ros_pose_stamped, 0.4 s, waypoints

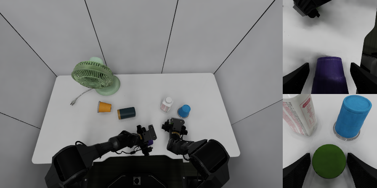R 335 -237 29, 73 -21 -66, -26 -96 1, 71. L 230 -74 40, 12 -47 -87, -97 -26 0, 82. Camera 79 -19 885, 47 -2 -88, -1 -100 2
right_pose: {position: {x: 0.3352, y: -0.2369, z: 0.0295}, orientation: {x: 0.902, y: -0.119, z: 0.410, w: 0.062}}
right_gripper: {position: 0.0709}
left_pose: {position: {x: 0.2301, y: -0.0736, z: 0.0403}, orientation: {x: 0.768, y: -0.589, z: 0.199, w: 0.154}}
left_gripper: {position: 0.0818}

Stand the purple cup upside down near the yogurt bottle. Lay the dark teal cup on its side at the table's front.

right_pose: {position: {x: 0.3148, y: -0.2316, z: 0.0537}, orientation: {x: 0.904, y: -0.121, z: 0.408, w: 0.051}}
right_gripper: {position: 0.0762}
left_pose: {position: {x: 0.2279, y: -0.0610, z: 0.0833}, orientation: {x: 0.769, y: -0.588, z: 0.197, w: 0.157}}
left_gripper: {position: 0.0886}
